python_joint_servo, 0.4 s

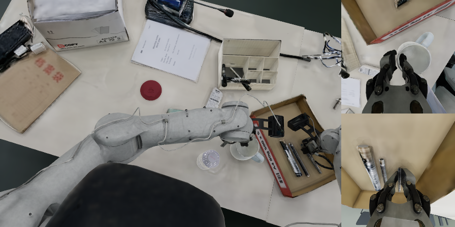R joints -6 -33 -17 -56 -18 -38 53, 438 -496 16, 0 0 -100, 71 -70 0, 7. L joints 19 -110 -14 -50 36 -11 -64, 397 -247 115, 10 -40 -91, -97 -24 0, 7. Camera 191 -23 1012, 22 7 -97, 29 -96 0
right.servo_j([-0.098, -0.578, -0.294, -0.984, -0.317, -0.671, 0.918])
right.gripper.move(0.007)
left.servo_j([0.336, -1.923, -0.247, -0.867, 0.621, -0.187, -1.112])
left.gripper.move(0.007)

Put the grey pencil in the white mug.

right.gripper.move(0.000)
left.servo_j([0.356, -1.936, -0.230, -0.825, 0.636, -0.202, -1.071])
left.gripper.move(0.000)
